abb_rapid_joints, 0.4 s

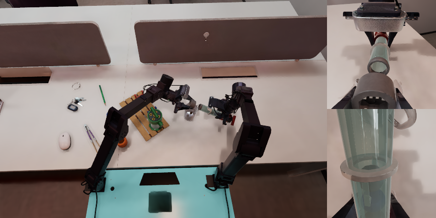R joints -14 97 77 -66 -19 -86, 325 -323 90, 10 30 -95, 96 -29 1, 35. L joints -39 139 121 -24 58 41, 369 -180 134, -25 -91 -33, -96 26 0, 46. Camera -112 -27 968, 48 0 -88, -3 -100 -1
T_ROB_R: MoveAbsJ [-13.6,97.3,77.4,-66.2,-19.4,-86.2], vmax, fine, tool0;
T_ROB_R: g_MoveTo 35.0;
T_ROB_L: MoveAbsJ [-38.7,139.2,121.0,-24.4,58.1,41.0], vmax, fine, tool0;
T_ROB_L: g_MoveTo 45.5;

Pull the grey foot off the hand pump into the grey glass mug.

T_ROB_R: MoveAbsJ [-13.9,97.6,77.2,-66.3,-19.9,-87.0], vmax, fine, tool0;
T_ROB_R: g_MoveTo 0.0;
T_ROB_L: MoveAbsJ [-38.9,140.2,119.8,-22.6,58.6,41.2], vmax, fine, tool0;
T_ROB_L: g_MoveTo 0.3;
